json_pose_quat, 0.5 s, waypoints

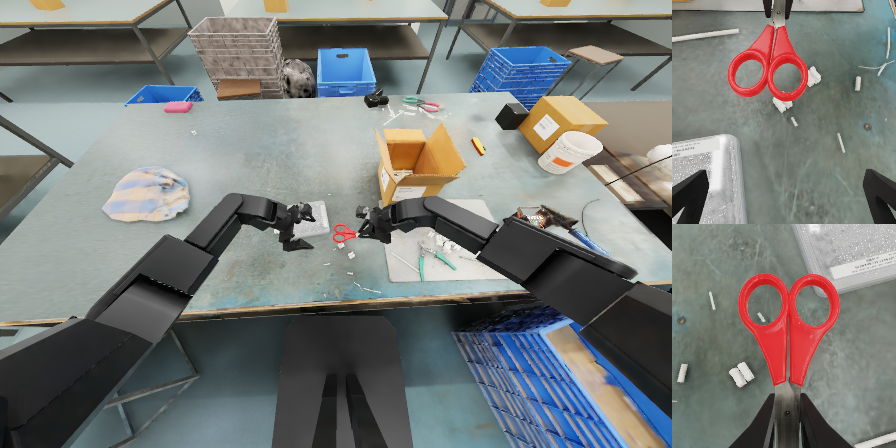R 499 -62 89, 6 62 -78, 100 -10 0, 15. L 493 101 106, -1 -71 -71, -100 0 1, 95. Base. Camera 218 23 637, 50 0 -86, -1 -100 0
{"right": {"position": [0.499, -0.062, 0.089], "rotation": [0.221, -0.700, -0.633, -0.245], "gripper": 0.015}, "left": {"position": [0.493, 0.101, 0.106], "rotation": [0.274, 0.655, -0.652, 0.267], "gripper": 0.095}, "base": [0.000, 0.000, 0.000]}

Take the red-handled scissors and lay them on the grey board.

{"right": {"position": [0.485, -0.128, 0.110], "rotation": [0.204, -0.752, -0.567, -0.266], "gripper": 0.000}, "left": {"position": [0.474, 0.121, 0.107], "rotation": [0.245, 0.710, -0.587, 0.303], "gripper": 0.096}, "base": [0.000, 0.000, -0.001]}
